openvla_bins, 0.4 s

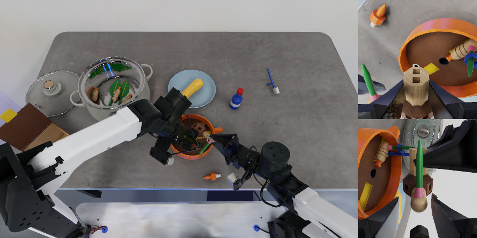R 107 64 644, -74 -40 54, -25 -57 -78, 35. L 35 62 656, 47 32 82, -73 -38 56, 26. Camera 739, 0 -47 -88

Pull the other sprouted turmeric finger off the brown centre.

127 129 129 127 128 127 103 128 128 128 128 128 128 0
